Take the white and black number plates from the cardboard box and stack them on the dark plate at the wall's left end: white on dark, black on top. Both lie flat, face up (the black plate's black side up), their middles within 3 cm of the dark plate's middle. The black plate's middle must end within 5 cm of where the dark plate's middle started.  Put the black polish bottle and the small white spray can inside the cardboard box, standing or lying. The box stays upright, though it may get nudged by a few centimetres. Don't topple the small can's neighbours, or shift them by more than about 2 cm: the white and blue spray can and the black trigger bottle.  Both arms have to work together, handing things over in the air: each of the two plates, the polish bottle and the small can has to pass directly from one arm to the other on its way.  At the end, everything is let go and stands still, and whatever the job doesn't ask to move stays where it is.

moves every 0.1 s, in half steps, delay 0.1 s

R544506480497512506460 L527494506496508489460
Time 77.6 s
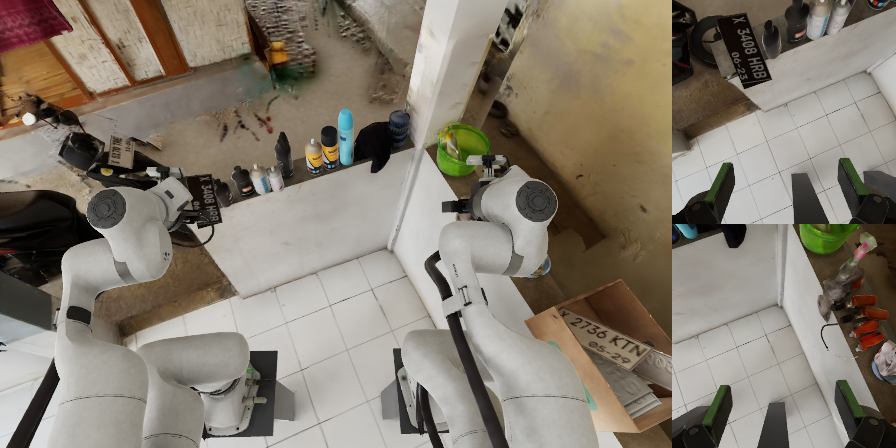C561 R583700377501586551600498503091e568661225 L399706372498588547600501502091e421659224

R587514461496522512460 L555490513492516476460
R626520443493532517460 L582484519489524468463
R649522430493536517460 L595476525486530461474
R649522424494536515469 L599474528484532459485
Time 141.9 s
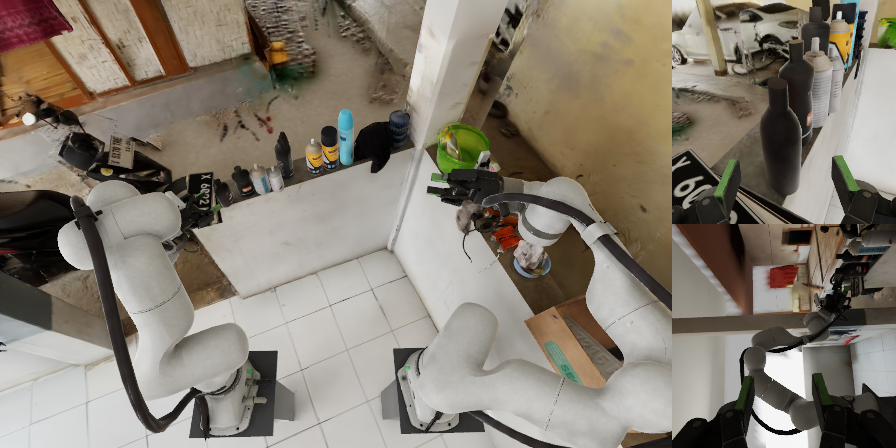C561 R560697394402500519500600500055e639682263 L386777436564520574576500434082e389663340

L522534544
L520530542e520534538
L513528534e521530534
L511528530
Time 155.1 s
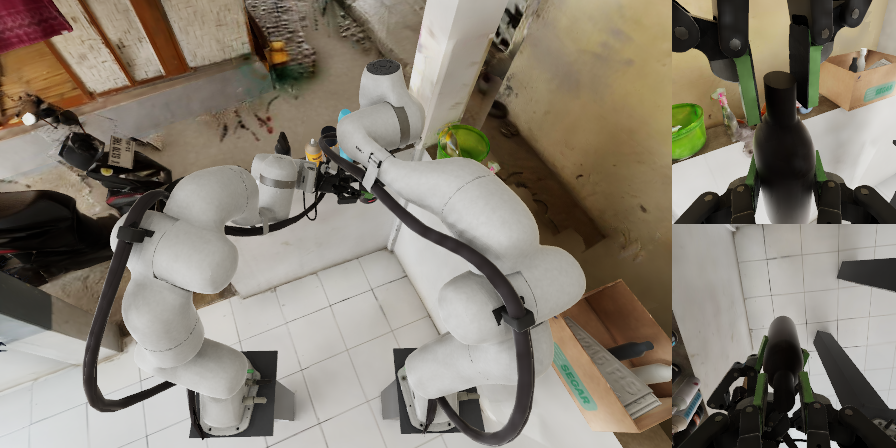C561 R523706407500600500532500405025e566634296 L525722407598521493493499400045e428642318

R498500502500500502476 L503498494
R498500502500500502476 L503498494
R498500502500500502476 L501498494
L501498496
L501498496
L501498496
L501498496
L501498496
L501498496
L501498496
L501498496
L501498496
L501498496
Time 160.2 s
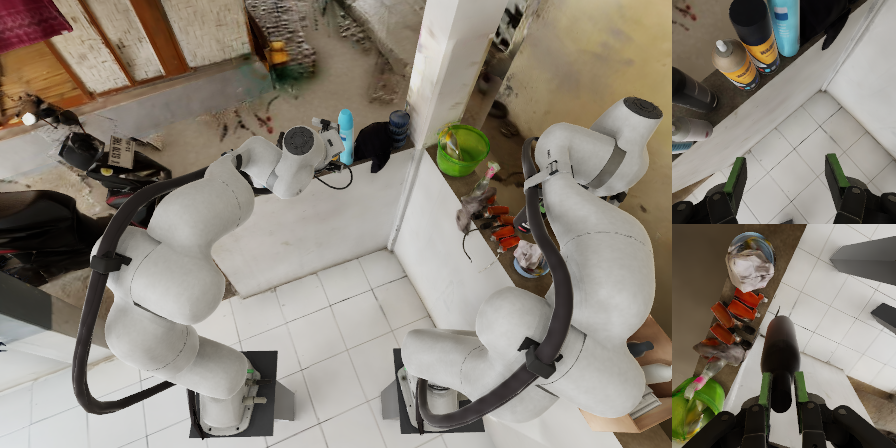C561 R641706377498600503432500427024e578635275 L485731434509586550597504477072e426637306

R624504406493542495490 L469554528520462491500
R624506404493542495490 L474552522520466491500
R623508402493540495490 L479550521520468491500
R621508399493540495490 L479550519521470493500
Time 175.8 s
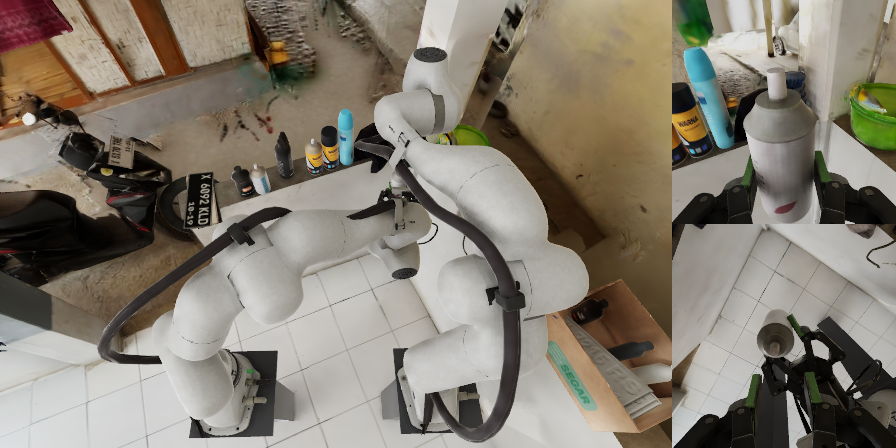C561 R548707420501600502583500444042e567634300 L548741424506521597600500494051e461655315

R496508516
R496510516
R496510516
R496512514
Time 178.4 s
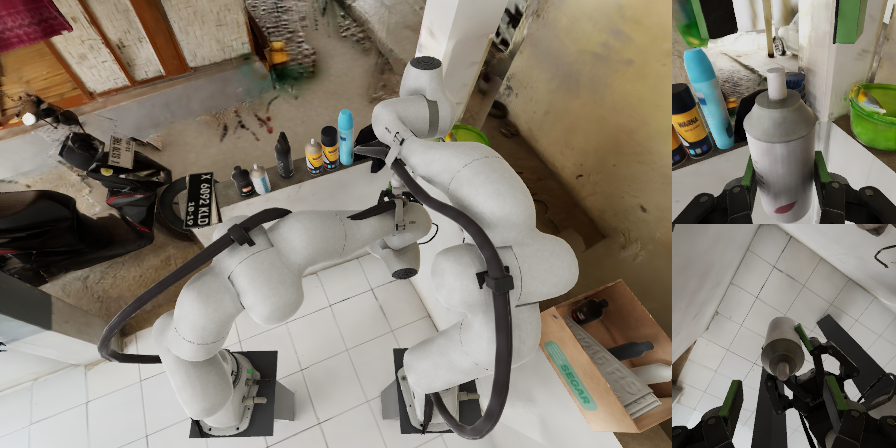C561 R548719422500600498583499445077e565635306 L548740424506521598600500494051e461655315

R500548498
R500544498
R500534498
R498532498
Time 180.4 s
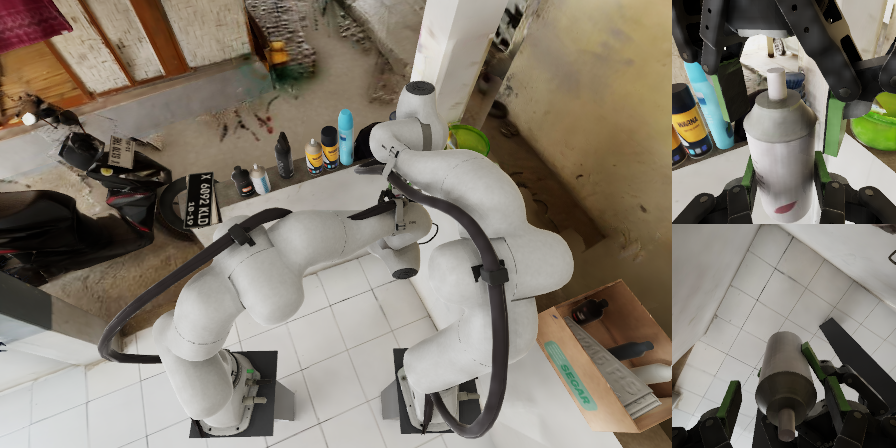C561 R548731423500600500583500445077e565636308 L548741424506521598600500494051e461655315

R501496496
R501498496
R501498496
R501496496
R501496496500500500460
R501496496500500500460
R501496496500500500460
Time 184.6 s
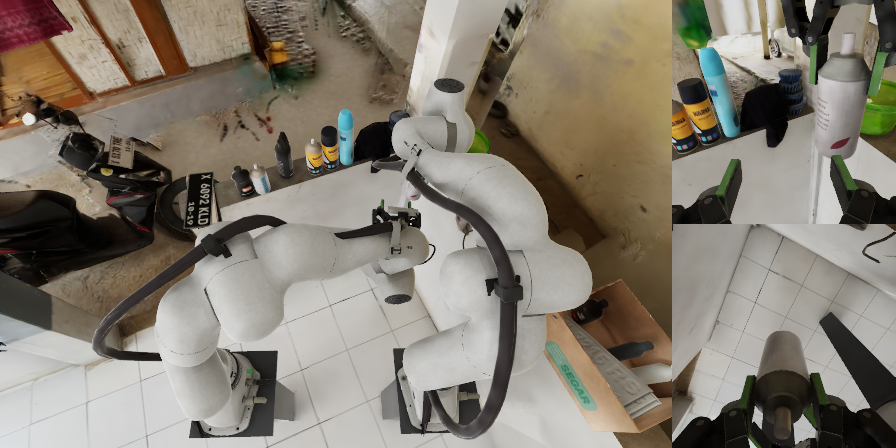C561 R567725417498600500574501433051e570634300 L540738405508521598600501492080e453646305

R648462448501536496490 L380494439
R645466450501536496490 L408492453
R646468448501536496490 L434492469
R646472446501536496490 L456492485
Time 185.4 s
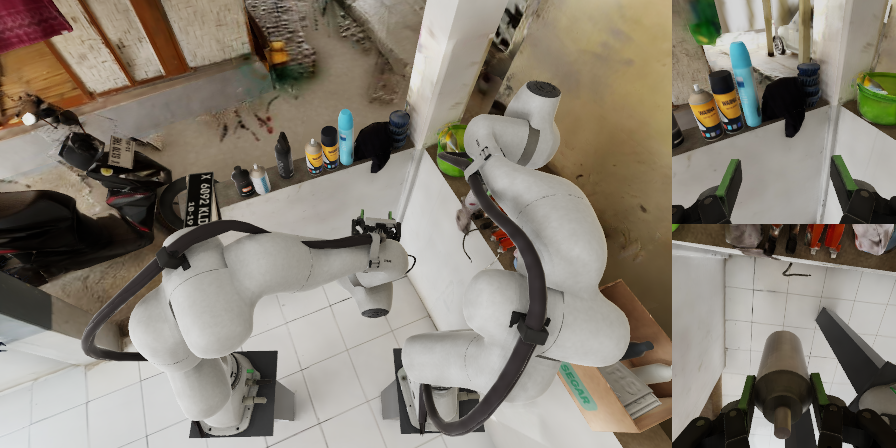C561 R611714399498600500546501411051e576634285 L527738397507521597600501492080e445640300

R639486427498536498490 L484498500
R636490422498536498490 L486496500
R634492418499536496490 L486496500
R633494415499536496490 L486498500
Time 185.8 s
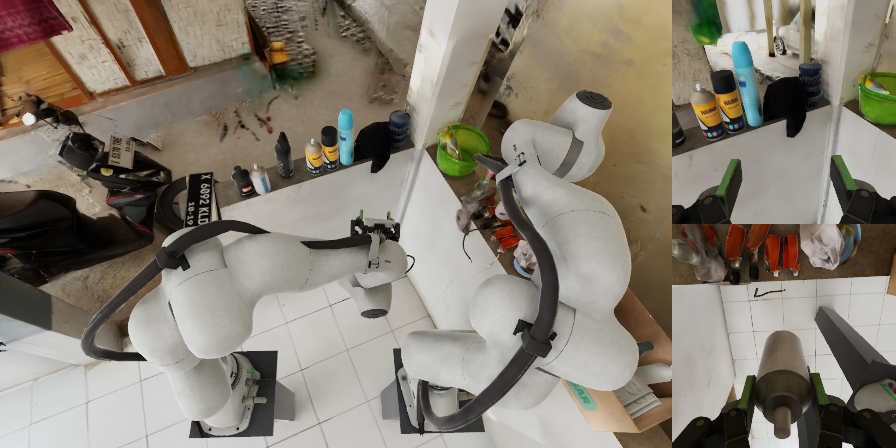C561 R629712388498600501532501405051e577634281 L527738397507521598600500493080e444640300

R631496413499536496490 L490498500
R630500409499534496490 L492500501
R628502407497534495490 L496500501
R625506402496536497490 L496502501
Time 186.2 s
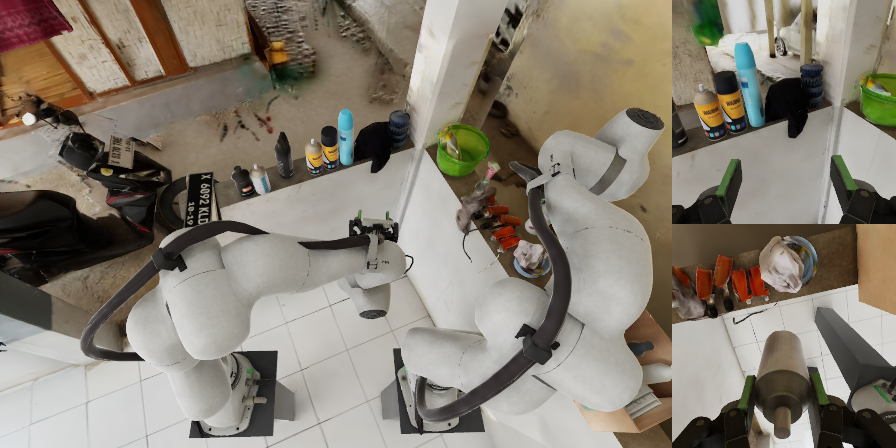C561 R647712375498600501516502401051e577634278 L526737397507521598600500493080e444640299

R623508400496536497490 L498502502
R623510398497536495490 L497502504
R623510398497534495490 L497502504
R622514395497534493490 L497502504
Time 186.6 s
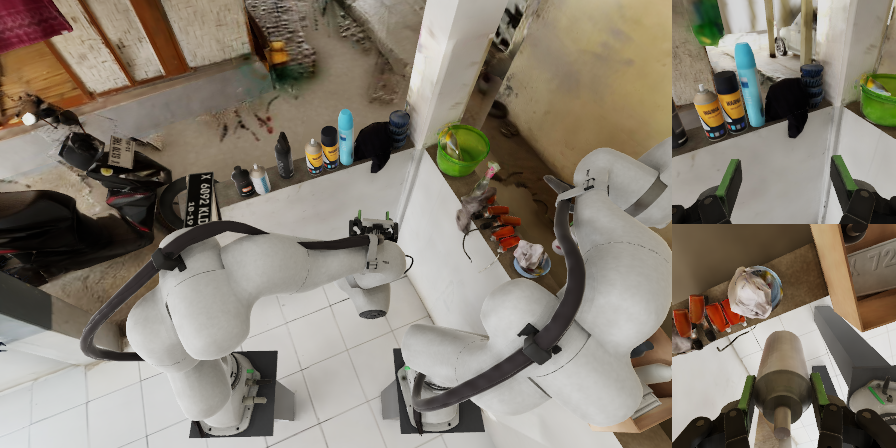C561 R662714359497600501498501400051e578635275 L526737397507521598600500493080e444640299

R622516395497534493490 L497502504
R624520394497534493490 L497502504
R624524390495534493490 L498502502
R622526392495532493490 L498502502
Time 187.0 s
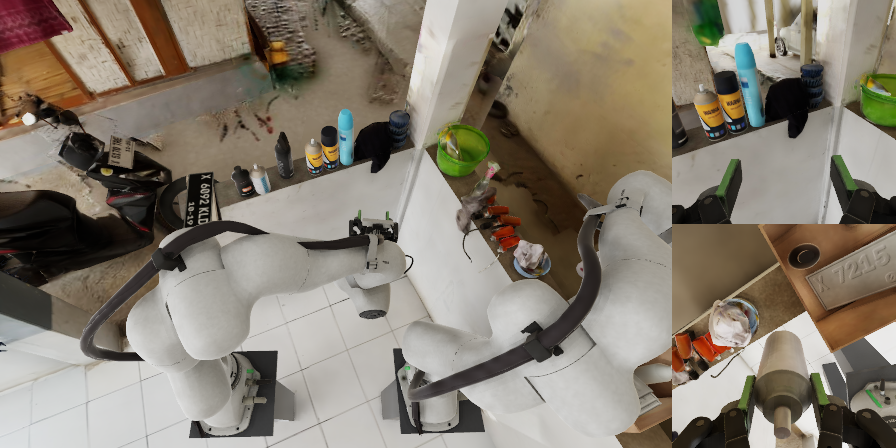C561 R676717341496600503481502402051e579635275 L526737397507521598600500493080e444640299

R620528393493532493490
R613526400495528493490
R608524407495526493490
R597518422495522493490
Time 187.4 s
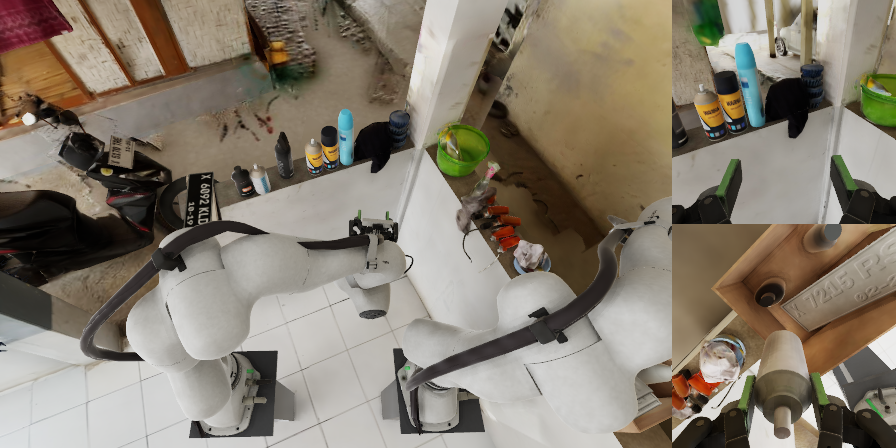C561 R688722325497600502466501406051e581635277 L526737397507521598600500493080e444640299

R589514433495520493490
R584512440495518493490
R582512440495516493490
R570506456495512495490
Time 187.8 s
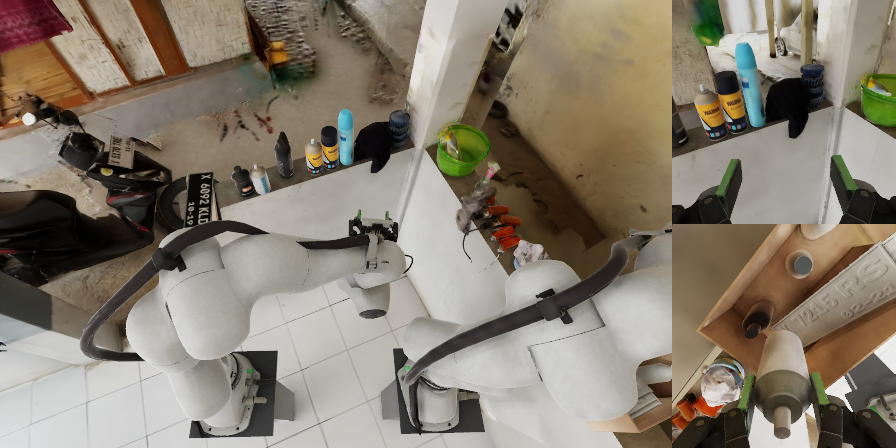C561 R695724316497600502456501410051e583635282 L526737397506521598600500493080e443640299

R557502470495506495490
R545496485495502493490
R538494492495500493490
R533492493495500493490
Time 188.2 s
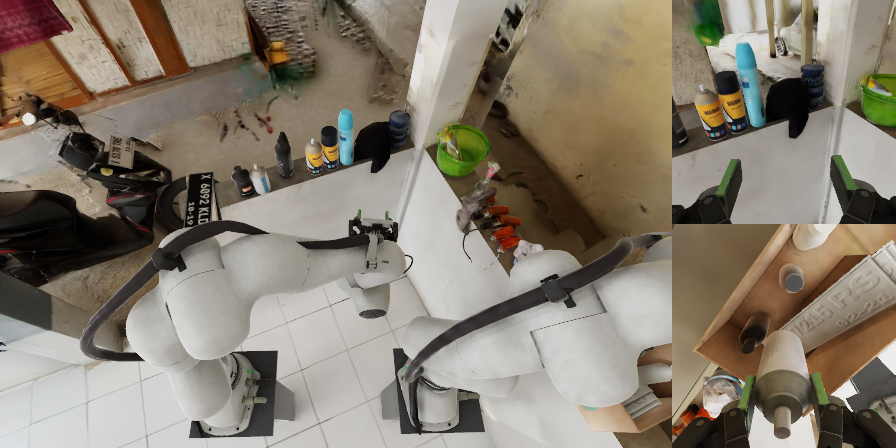C561 R698726313497600502454500411051e585635285 L525737397506521598600500493080e443640299

R533492493497500493490
R533492493497500493490
R533492493497500493490
R531494493497500493490
R531494493497500493490
R530496492497500495490
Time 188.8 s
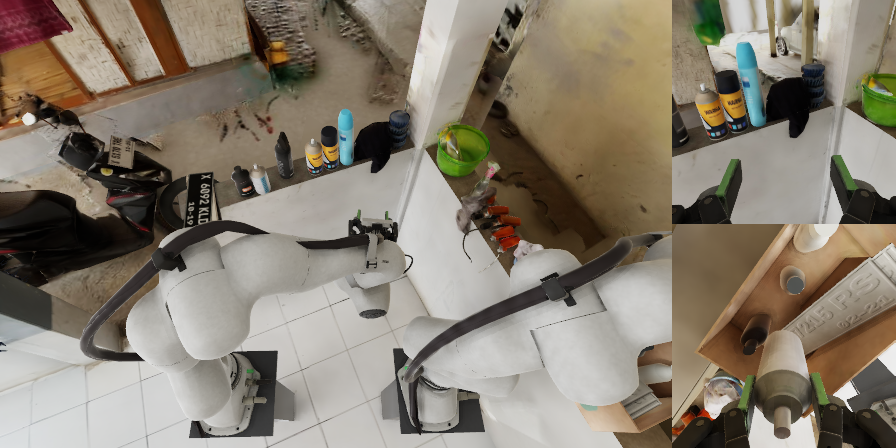C561 R699725313498600501454500411051e586635286 L525737397506521598600500494080e443640299

R525496494
R523496494
R521496493
R519496493
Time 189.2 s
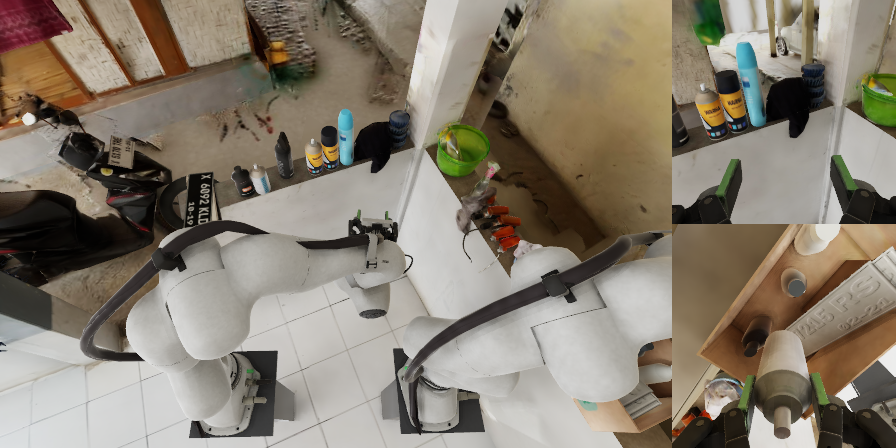C561 R700725313498600501454500411051e586635287 L525737397506521598600500494080e443640299

R519496493
R517496493
R515498494
R515498496
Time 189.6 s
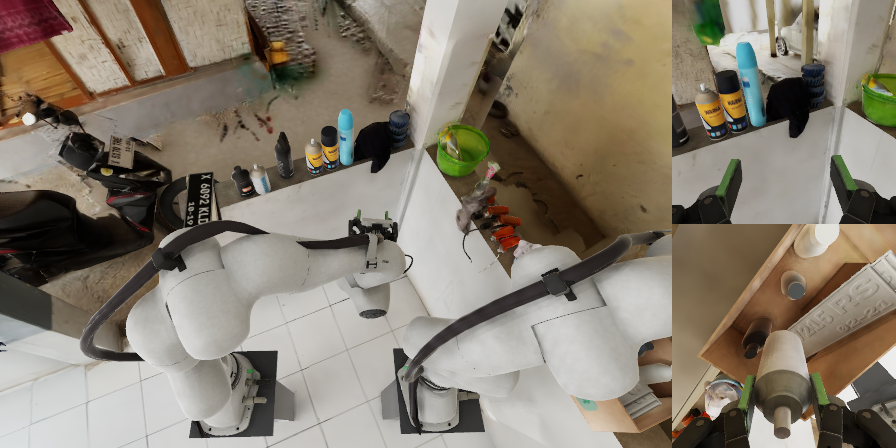C561 R701725313499600501454500411051e586635287 L525737397506521598600500494080e443640299

R513498496
R513498496
R513498496
R513498496
R513498496
R513498496
R509500497
R506500499
hold
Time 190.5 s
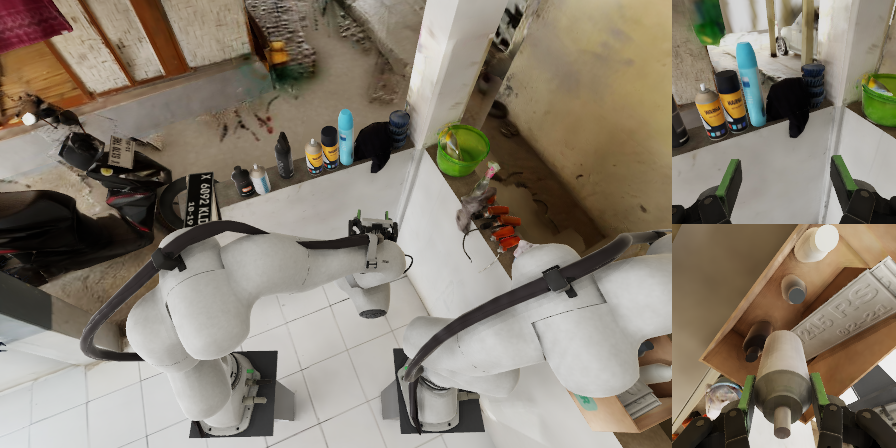C561 R702725312499600500454500411051e587635288 L525737397506521598600500494080e443640299

hold
hold
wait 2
R502530500
R506560503
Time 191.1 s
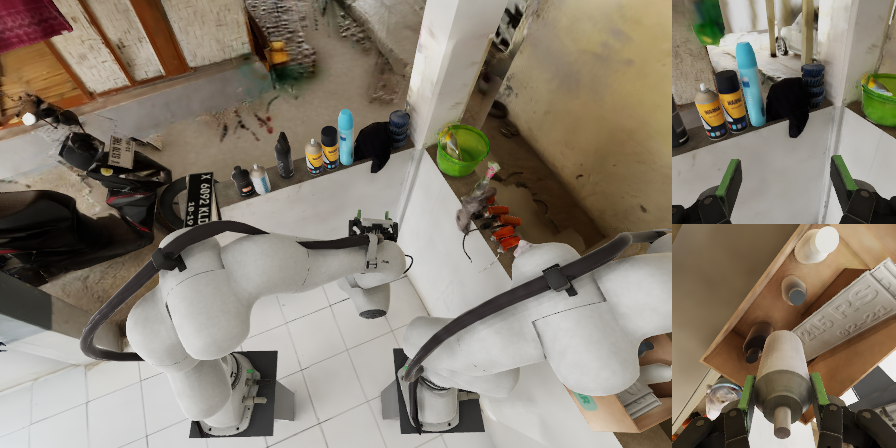C561 R703725312500600500454500411051e588636289 L525737397506521598600500494080e444640299

R504558501
R502578500
R502586500
R500570500
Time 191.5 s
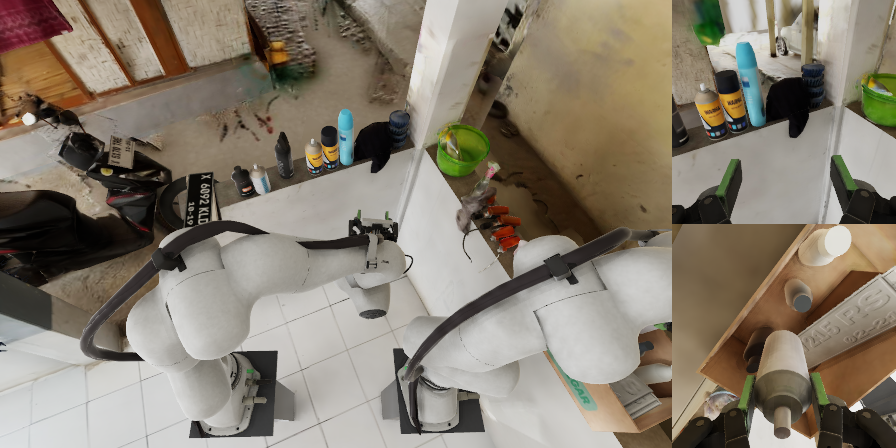C561 R704734313500600501454501411051e590637294 L525737397506521598600500494080e444640299

R500578498
R502584500
R500568500
R498576500
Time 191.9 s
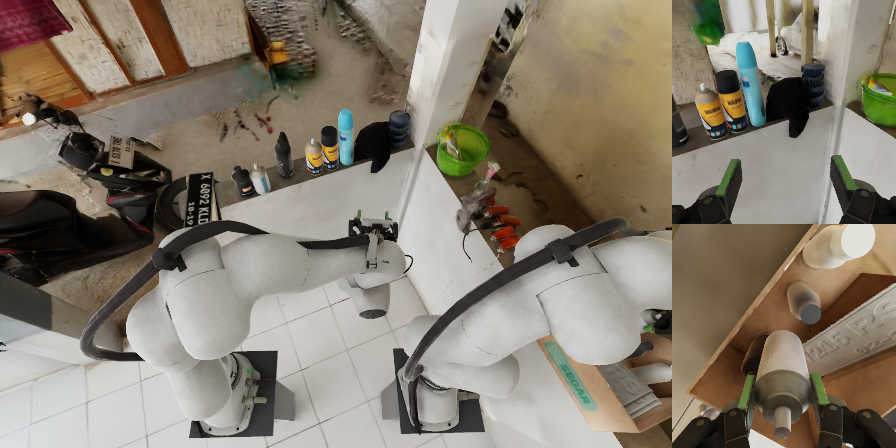C561 R705744313500600500454500411051e593638300 L525737397506521598600500494080e444640299

R498580502
R496582501
R492584501
R490580498
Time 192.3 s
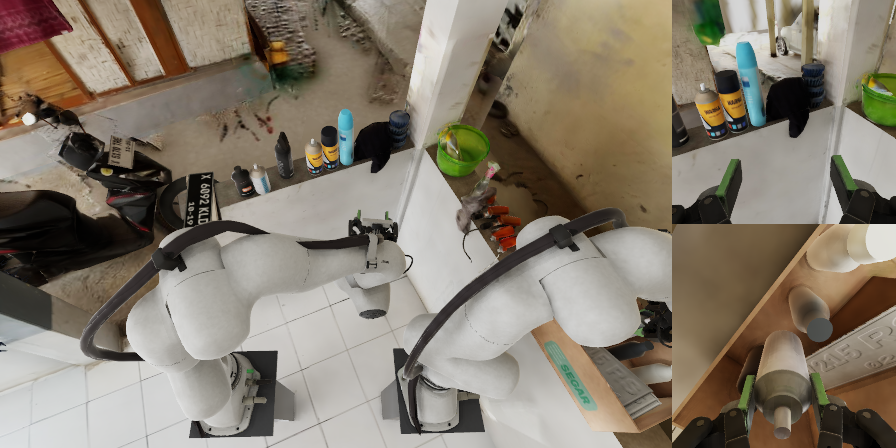C561 R706755313500600500454500411051e597641306 L525737397506521598600500494080e444640299

R488574500
R486570500
R486564500
R486546500
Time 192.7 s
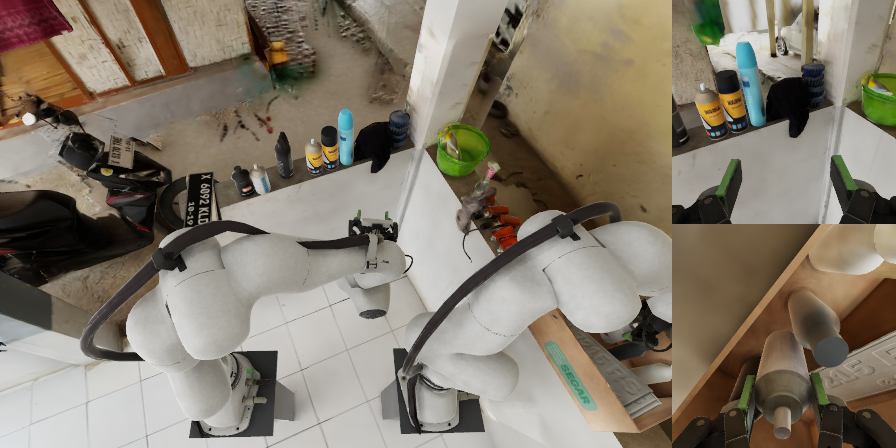C561 R705766313500600499454499411051e600644311 L525737397506521598600500494080e444640299

R486540500
R486534500
R486532502
R486524502
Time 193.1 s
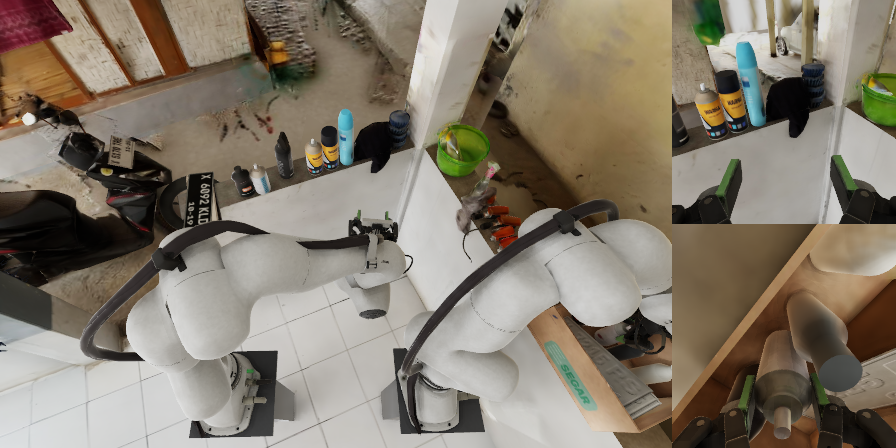C561 R705771312500600499454499411051e602646314 L525737397506521598600500494080e444640299

R486522502
R485520504
R483522503
R484522501
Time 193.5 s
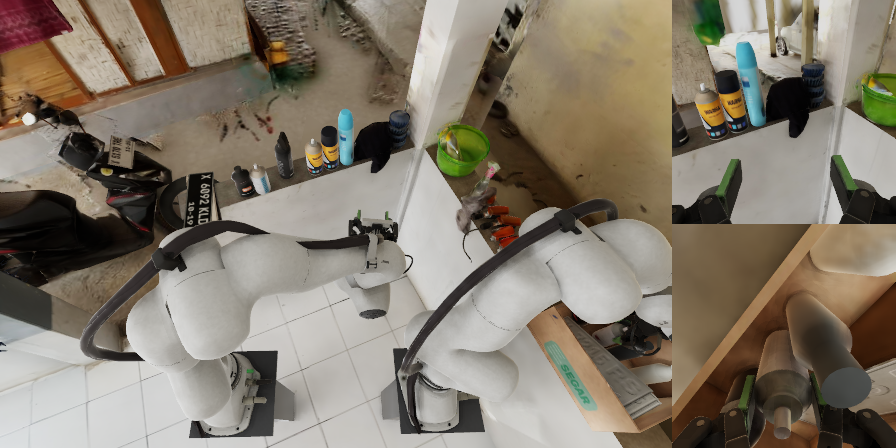C561 R705774312500600499454499411051e603647315 L525737397506521598600500494080e444640299

R484522501
R484516501
R485512504
R485506504
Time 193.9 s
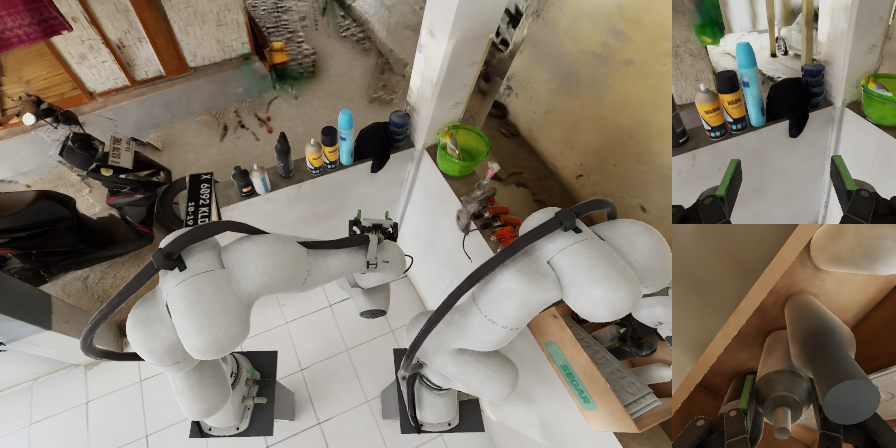C561 R704776312500600499454499411051e604647315 L525737397506521598600500494080e444640299

R487504504
R487504504
R487504504
R487504504
R487504504
R487502504
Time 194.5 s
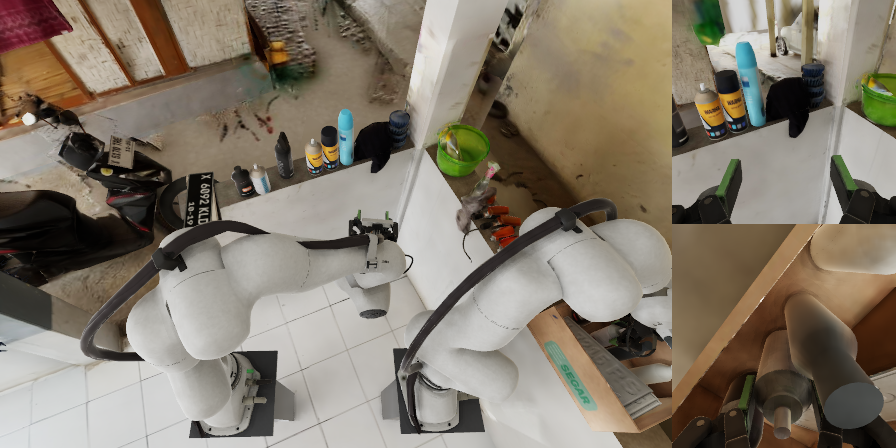C561 R704777312500600499454499411051e604648315 L525737397506521598600500494080e444640299

R489498504
R491494505
R493492505
R495492503
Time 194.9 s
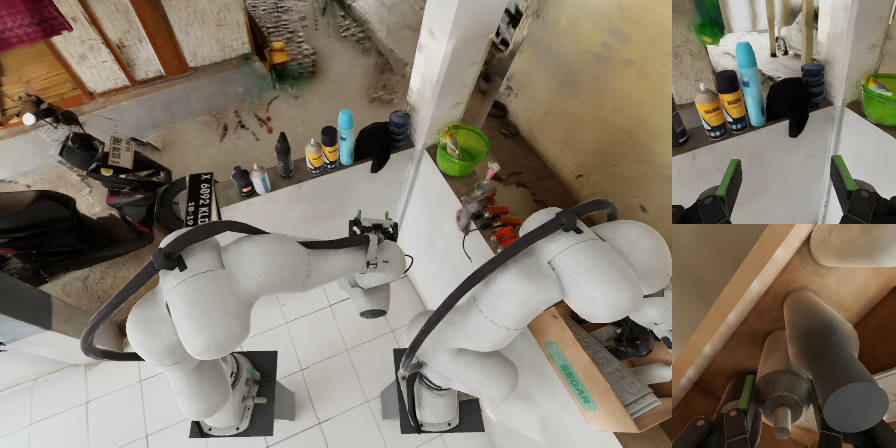C561 R703777312500600500454499411051e604647315 L526737397506521598600500494080e444640299

R498496500
hold
hold
R500502498
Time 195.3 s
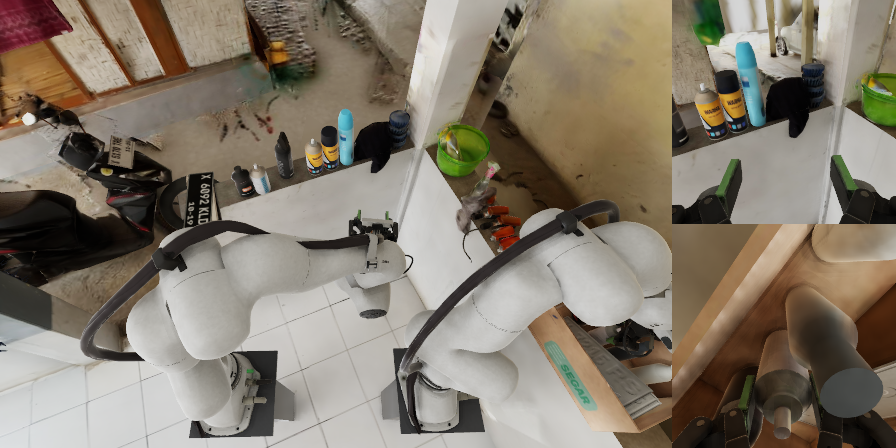C561 R702776313500600501454501411051e603646314 L526737397506521598600500494080e444640299

R500504498
hold
R503502496
R503502496
R503502496
R503502496
R503502496498500500514
R503502496498500500511
R503502496498500500511
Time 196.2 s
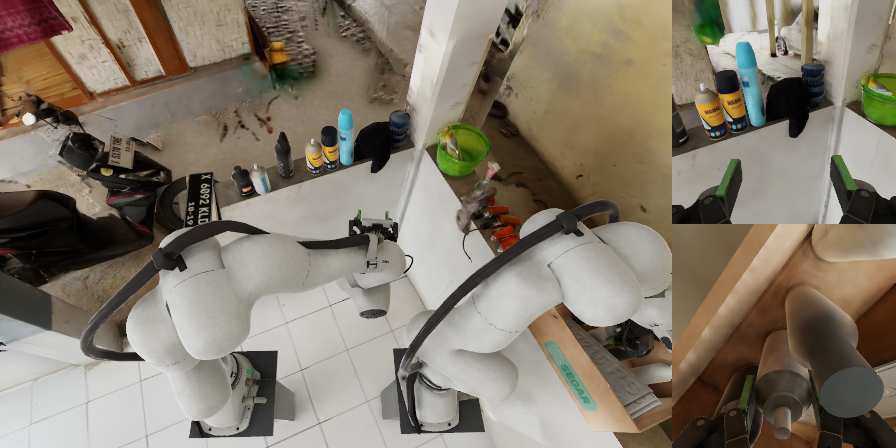C561 R702776313500600501454501411058e603646314 L526737397506521598600500494080e444640299

hold
R499504496
R499504496
R498504498
R498504498
R498504498
R498504498
R498504498
R498472498
R498440498
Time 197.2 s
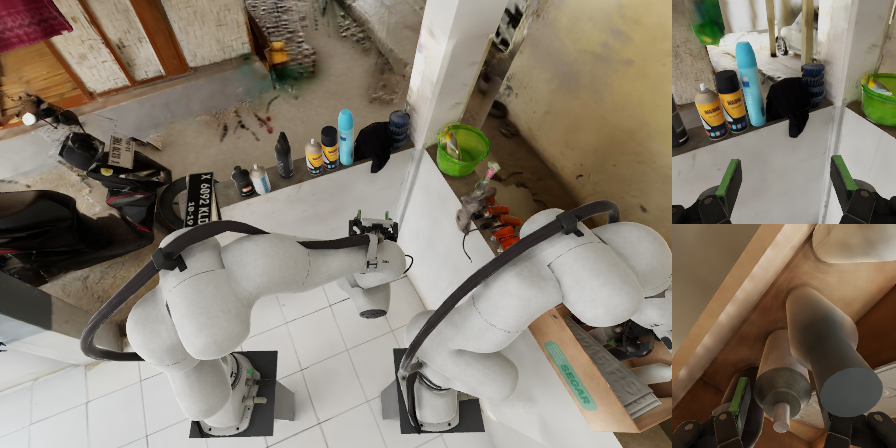C561 R703776312500600501454501411063e602645313 L526737397506521598600500494080e444640299

R498408500
R495388503
R491380507
R489380506501504504500
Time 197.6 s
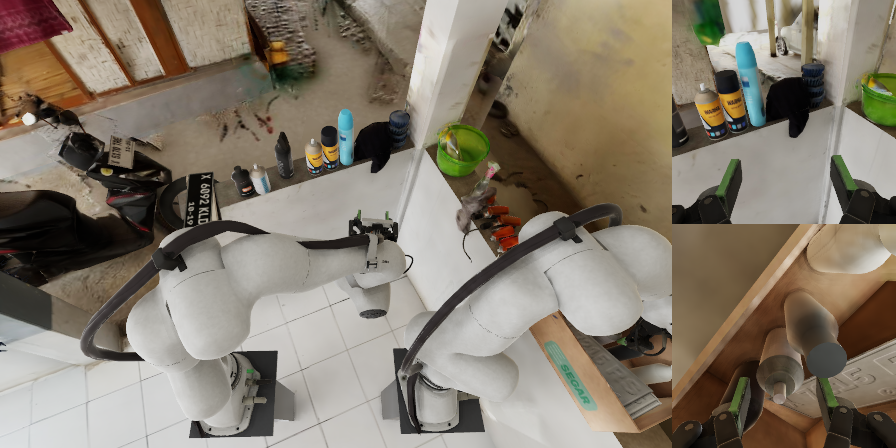C561 R704763311502600499456500410063e598642307 L526737397506521598600500494080e444640299

R487382506501504504500
R487384506501504504500
R487386506501504504500
R487386506501506506500
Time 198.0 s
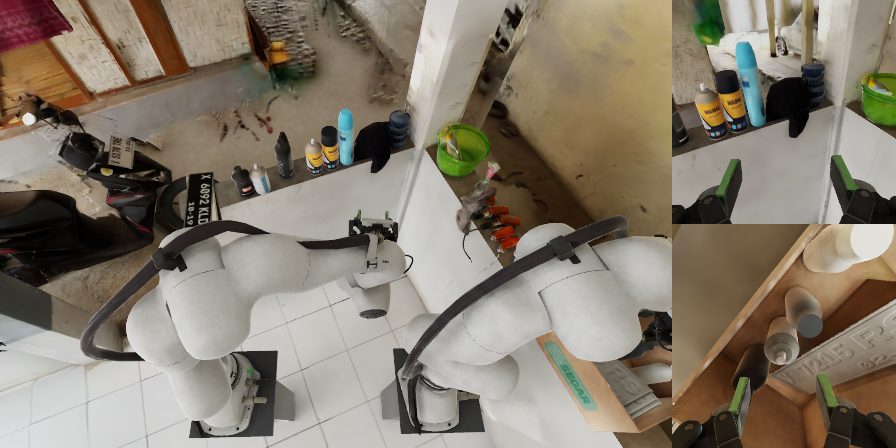C561 R704746312502600500456501410063e592638298 L526737397506521598600500494080e444640299

R487418504499506506500
R489450504499504506500
R490480502497504506500
R490494502495504505500
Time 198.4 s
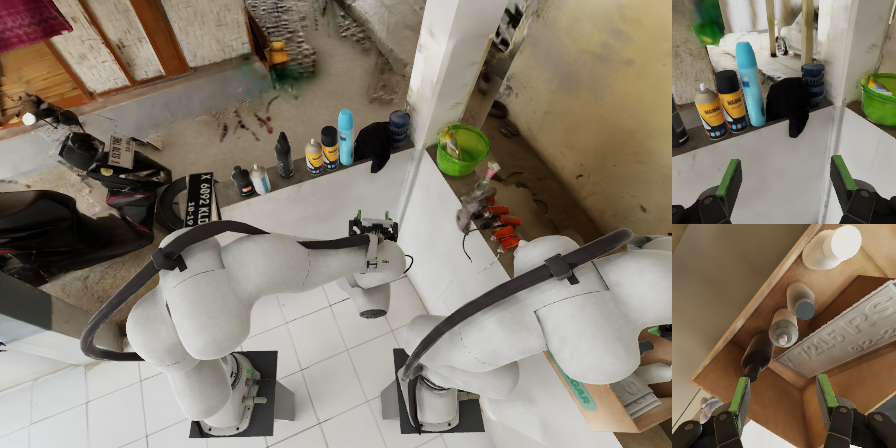C561 R704737312502600502456503410063e589636292 L526737397506521598600500494080e444640299

R491498503495504505500
R491498503495504505500
R491498503495504505500
R492498501495504505500
R492498501495504505500
R492498501495504505500
R491498503497504506500
R491498503497504506500
